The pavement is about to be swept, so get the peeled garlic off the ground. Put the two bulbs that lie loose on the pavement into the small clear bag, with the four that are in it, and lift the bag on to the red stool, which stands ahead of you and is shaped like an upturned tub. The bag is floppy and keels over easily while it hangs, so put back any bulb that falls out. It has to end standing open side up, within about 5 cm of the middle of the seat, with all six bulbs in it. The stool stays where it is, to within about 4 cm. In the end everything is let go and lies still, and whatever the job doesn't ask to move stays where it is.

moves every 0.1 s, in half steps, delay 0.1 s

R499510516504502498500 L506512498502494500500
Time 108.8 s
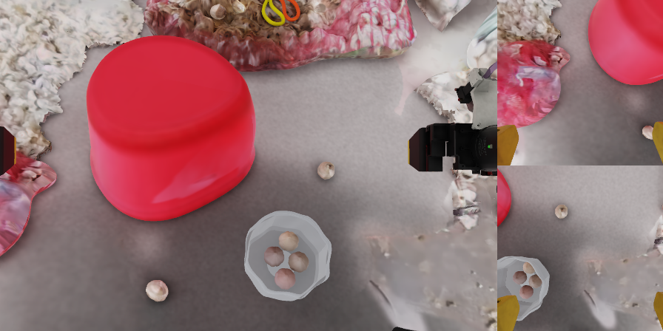C561 R584625324497590544600502503094 L413620318498587550600502501094

R498518532506504498500 L512526499502488500500
R493548552504506498500 L535556486500484500500
R485568565504506498500 L551570479502482500500
R476596577500504498494 L568588469502482498494
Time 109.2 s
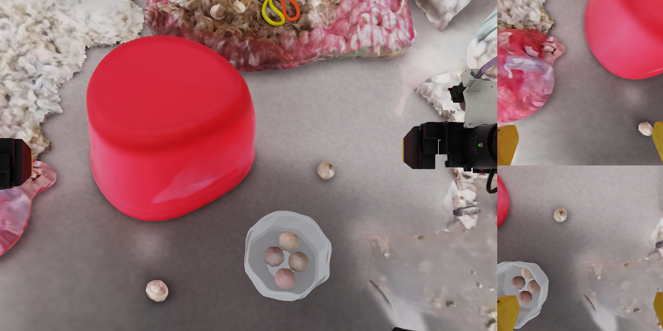C561 R583630328498589545600502502094 L418629315498589545600501503094

R472610583498504498494 L572596468502480496494
R470616585496504498492 L576602472500480494492
R468616582496504498495 L579604474500478494495
R468616580496504498494 L583604476500480492494
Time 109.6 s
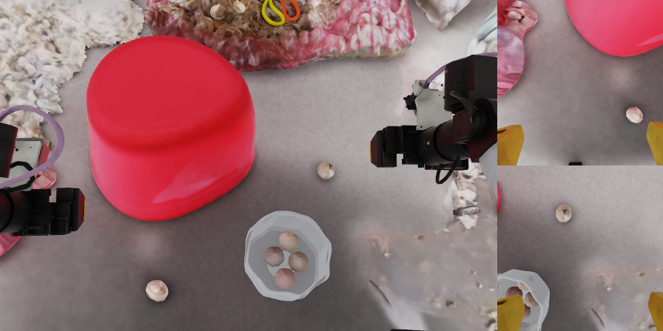C561 R578649337497592538600502503086 L433648306499592538600500503085

R466618576496504498500 L587606476501480490500
R466620574494504498494 L591606477501480488495
R466622572494504498500 L597606479501480486500
R467622566492502498495 L599610475499484488495
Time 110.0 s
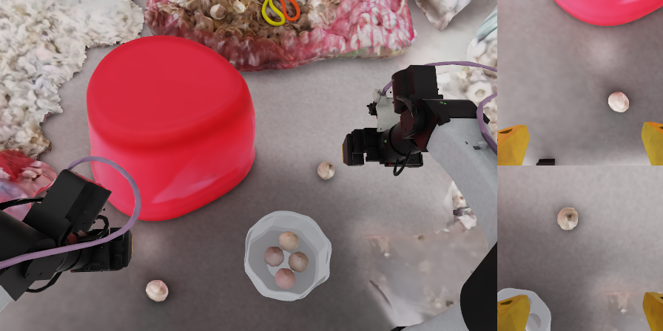C561 R571672349497595530600502503077 L451671296501595530600498504078

R467622560490502497500 L599614473497486488500
R471606551490502497500 L586604472496488492495
R475586549492502498500 L573594474494490494500
R482554543498500498500 L549570478496494500500
